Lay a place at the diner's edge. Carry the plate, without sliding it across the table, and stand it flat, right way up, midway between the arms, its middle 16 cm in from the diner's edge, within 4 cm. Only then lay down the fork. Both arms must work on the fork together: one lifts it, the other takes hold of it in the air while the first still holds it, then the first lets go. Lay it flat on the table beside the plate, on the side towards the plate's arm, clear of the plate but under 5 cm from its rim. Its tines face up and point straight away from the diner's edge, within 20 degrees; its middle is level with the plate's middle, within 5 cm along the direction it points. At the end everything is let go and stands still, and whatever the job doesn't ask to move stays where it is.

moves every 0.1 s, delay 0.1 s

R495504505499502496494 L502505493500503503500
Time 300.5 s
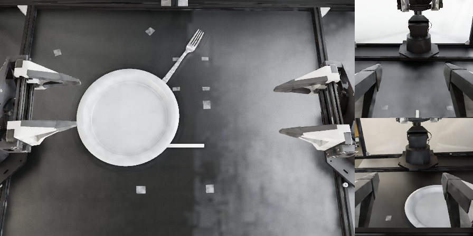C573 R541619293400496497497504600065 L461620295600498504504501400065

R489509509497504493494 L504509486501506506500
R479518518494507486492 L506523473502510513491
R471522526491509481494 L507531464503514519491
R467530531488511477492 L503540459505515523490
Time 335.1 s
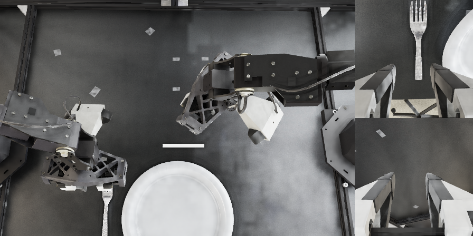C573 R509655309473595517449501414031 L459674265499597474600500498036

L507494503
L506494503
L505496502
L503497501
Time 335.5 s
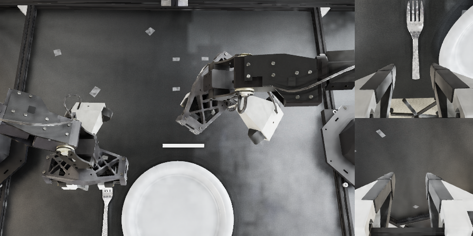C573 R509655309473595517449501414031 L460673266500597474600499499036

L502498501
hold
hold
hold
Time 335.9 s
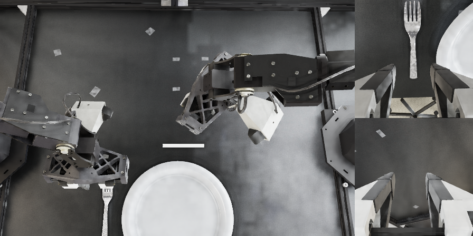C573 R509655309473595517449501414031 L460672266501597474600499499036

hold
hold
hold
hold
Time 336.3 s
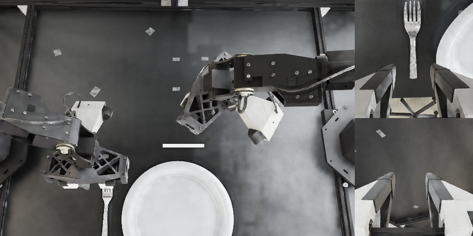C573 R509655309473595517449501414031 L460672266501597474600499499036

hold
hold
hold
hold
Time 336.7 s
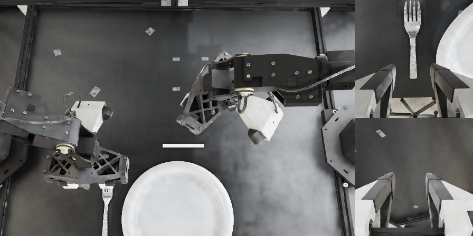C573 R509655309473595517449501414031 L460672266501597474600499499036

hold
hold
hold
hold
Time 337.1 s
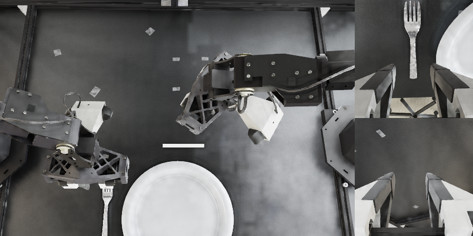C573 R509655309473595517449501414031 L460672266501597474600499499036

done
